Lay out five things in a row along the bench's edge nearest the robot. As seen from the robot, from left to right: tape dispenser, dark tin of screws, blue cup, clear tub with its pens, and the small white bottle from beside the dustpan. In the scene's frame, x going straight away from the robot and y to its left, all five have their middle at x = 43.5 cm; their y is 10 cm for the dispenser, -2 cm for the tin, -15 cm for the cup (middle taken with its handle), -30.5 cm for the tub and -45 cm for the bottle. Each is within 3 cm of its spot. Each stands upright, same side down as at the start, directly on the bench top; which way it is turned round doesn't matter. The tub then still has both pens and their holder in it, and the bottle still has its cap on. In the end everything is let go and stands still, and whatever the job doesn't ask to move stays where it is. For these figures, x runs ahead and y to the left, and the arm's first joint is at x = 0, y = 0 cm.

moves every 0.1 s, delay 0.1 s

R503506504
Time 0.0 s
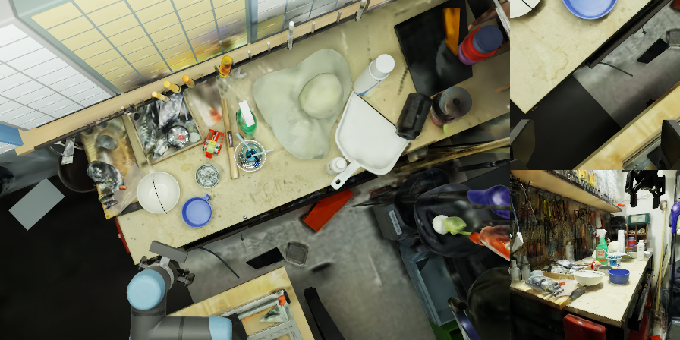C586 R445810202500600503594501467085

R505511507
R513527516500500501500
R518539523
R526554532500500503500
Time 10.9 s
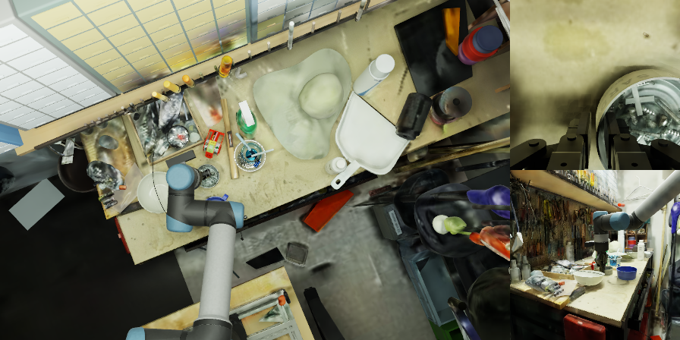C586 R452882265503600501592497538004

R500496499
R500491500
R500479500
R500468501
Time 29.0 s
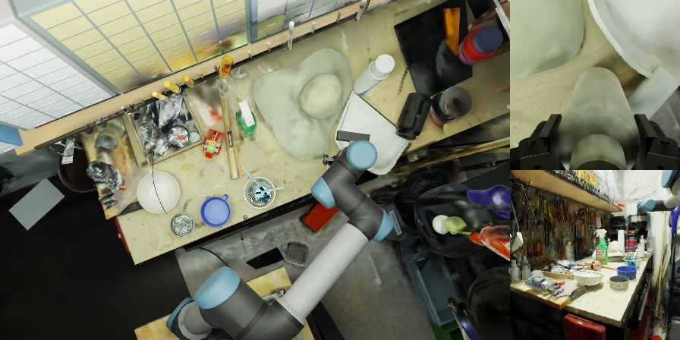C586 R570851277499600500599501487048

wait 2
R495499499
R490499497500501500490
R476500494500505500490
R466501491500508500490
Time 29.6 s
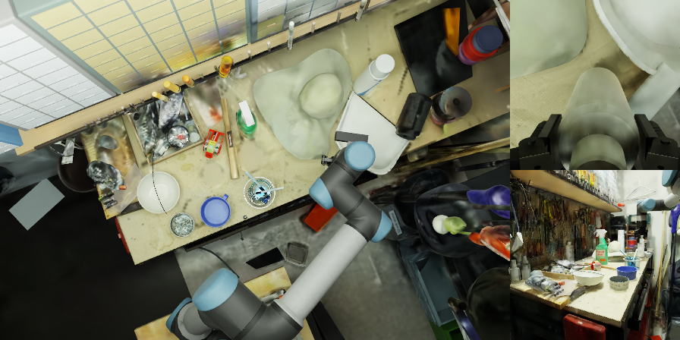C586 R567850276500600500599500485048

R449501487500513500490
R441501484500515500490
R441506484500516500490
R448511486500513500490
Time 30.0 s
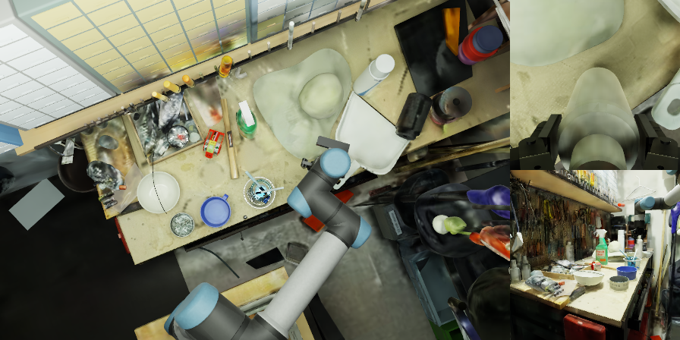C586 R548851270500600500595500468048

R467518491499508500490
R480521495499503500490
R494519498
R497517499
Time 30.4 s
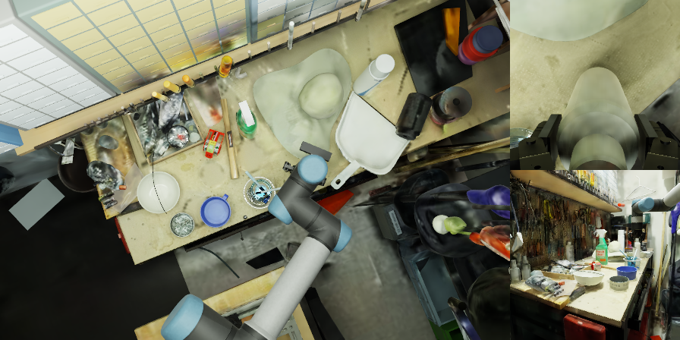C586 R540856268500600500592500461048

R499510500
R499507500
R499504499
R499504499
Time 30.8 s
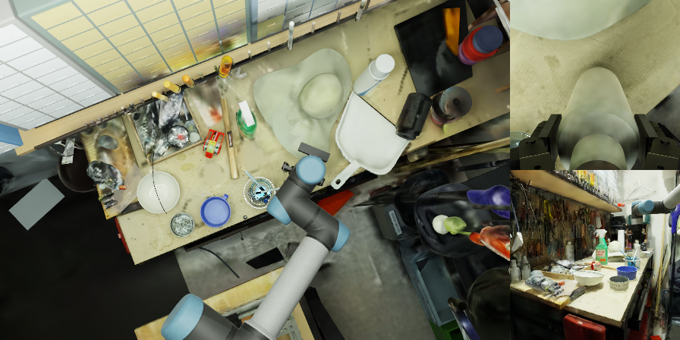C586 R539858268500600500592500461048

R499503500
hold
hold
hold
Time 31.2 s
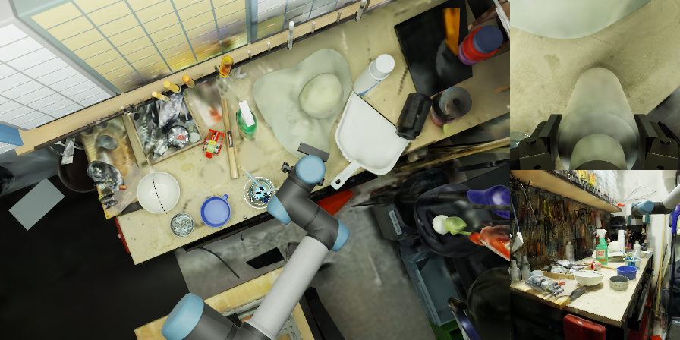C586 R539859268500600500592500462048

hold
R500500500500500500524
R500499500500500500524
R500493500500500500524
R500487500500500500518
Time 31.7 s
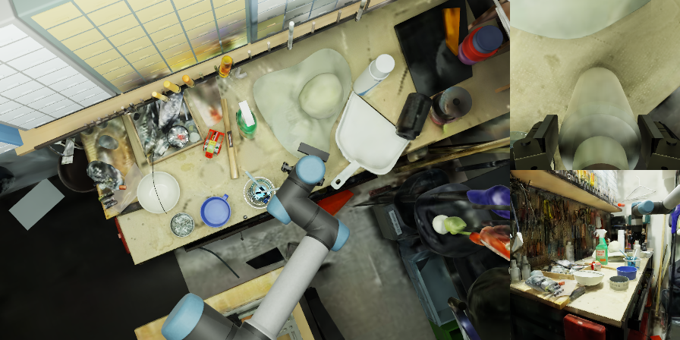C586 R539859268500600499592500462061

R500469500500500500505
R500454500
R498443501
R494443502
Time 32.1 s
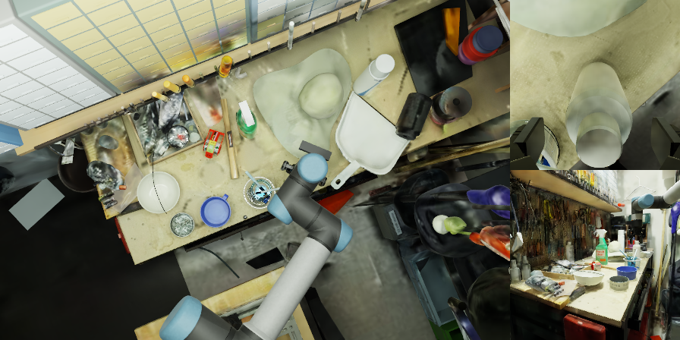C586 R539848268499600499592500462072

R478457508501499500500
R463471512501498500500
R445493519
R437503521500498499500
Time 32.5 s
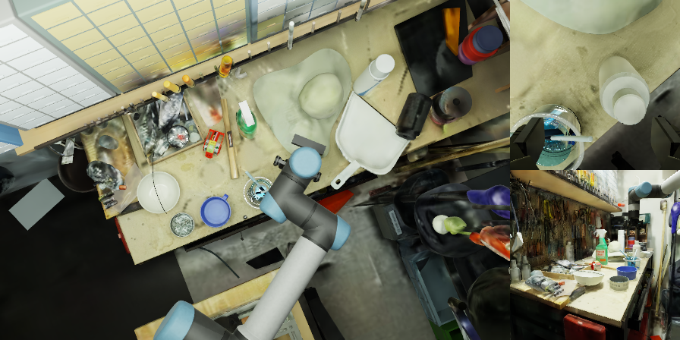C586 R528835272499600499593501463072

R431514524500498499500
R431518523500497500500
R432522523
R433523523500497500500
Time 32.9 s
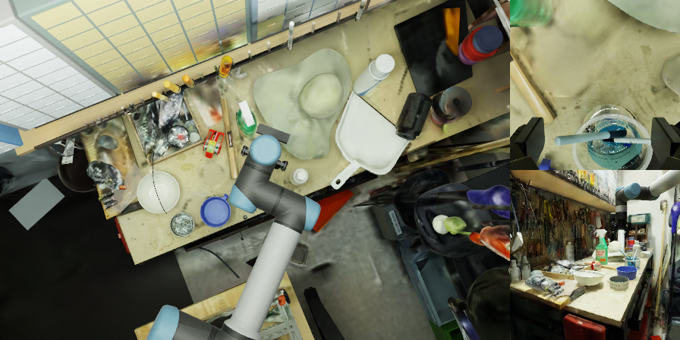C586 R507840279500600500594500465072

R434527522
R435530522500497500500
R438537520
R441542520500498500500
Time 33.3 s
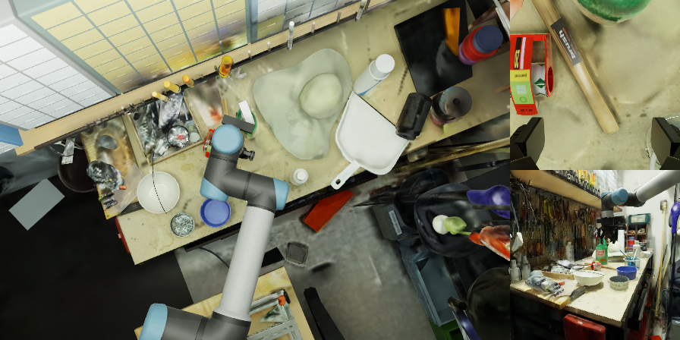C586 R483849287500600500595500468072

R453545515500498500500
R464545512
R480536506
R488526504
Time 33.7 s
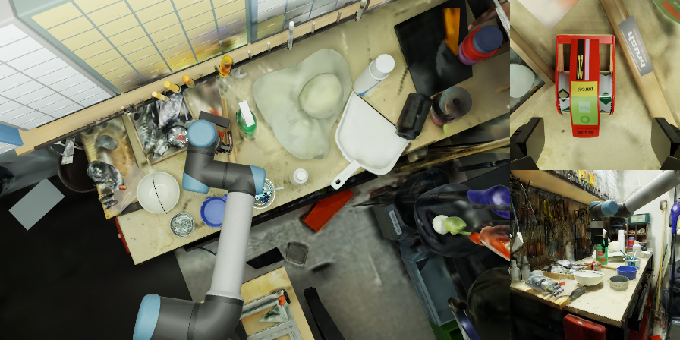C586 R467864292500600500596500471072

R496512501
R498506500
R499502499
hold
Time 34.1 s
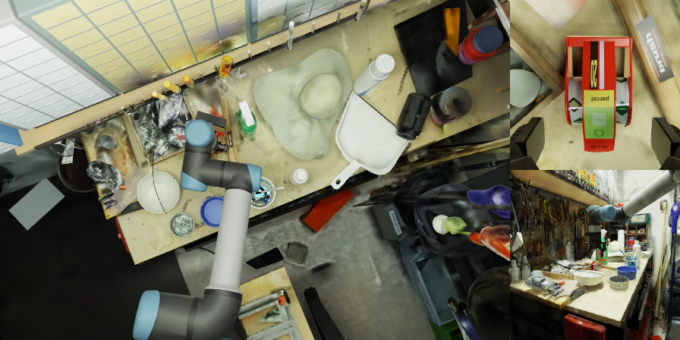C586 R465869293500600500596500471072

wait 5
R501506499
R501511499
R501518499
R501520499
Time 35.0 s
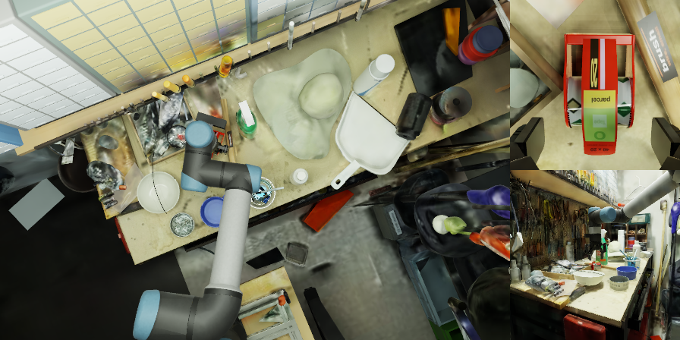C586 R465872293500600500596500471072

R501519499
R501514500
R501507501
R501503500
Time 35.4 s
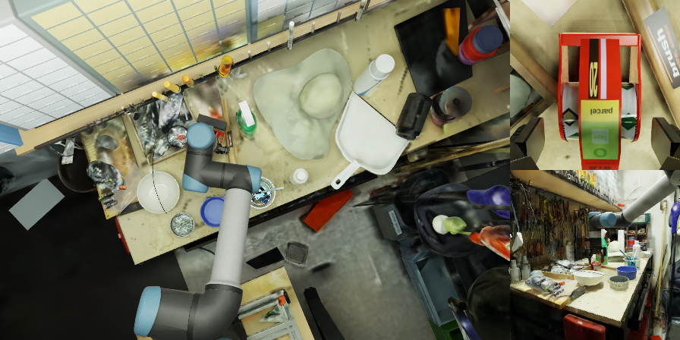C586 R465877293500600500596500471072

R501500500500501500460
R501499500500501500460
R501499500500501500460
R501499500500500500460
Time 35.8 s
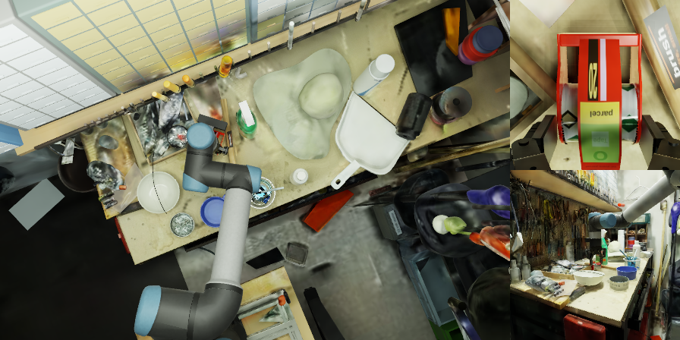C586 R465878293500600500595500470054

R501494500500500500460
R501490500500500500460
R501477500500500500460
R501467501
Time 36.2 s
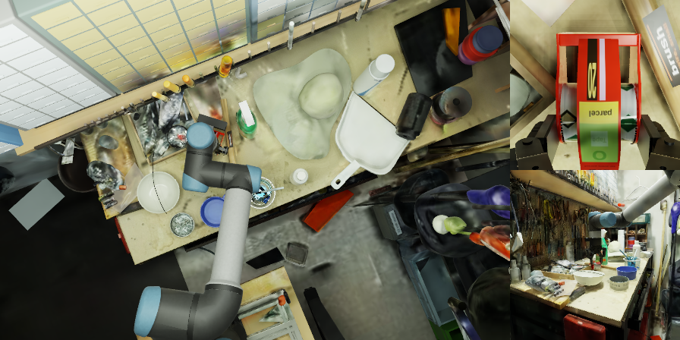C586 R465876292500600499595500470052

R501459501
R501459501
R501467501
R501476501
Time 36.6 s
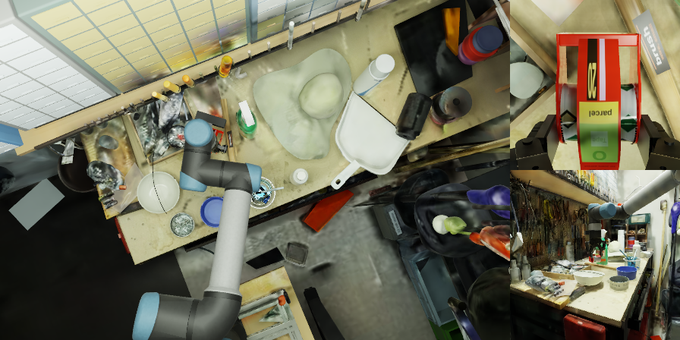C586 R465863292500600499595500470052

R501487501
R501492501
R501495501
R501495501
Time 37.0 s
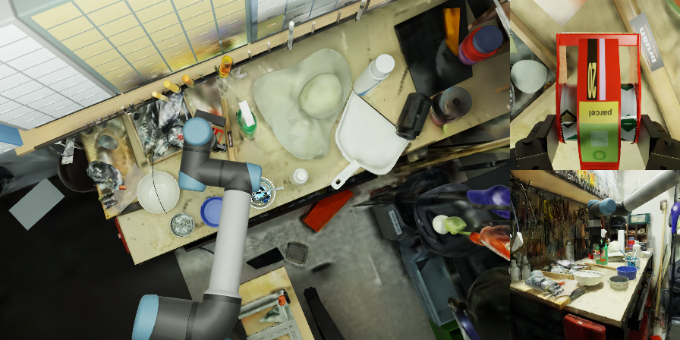C586 R465861292500600499595500470052

R501495501
R501497501
hold
hold
